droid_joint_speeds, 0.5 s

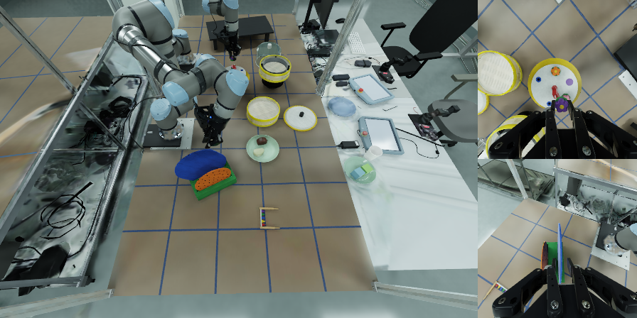R joints 43 -96 100 -86 -117 108, 285 -666 326, -46 -21 -86, -44 90 2, 30. L joints -115 -91 -102 -76 90 -252, 395 48 255, 0 0 -100, -74 67 0, 31. Camera 424 -1125 998, 0 49 -87, 100 -1 -1

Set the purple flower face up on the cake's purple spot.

[0.00, 0.00, 0.00, 0.00, 0.00, 0.00, 0.66, -0.01, 0.02, -0.03, 0.01, 0.00, 0.03, 1.00]
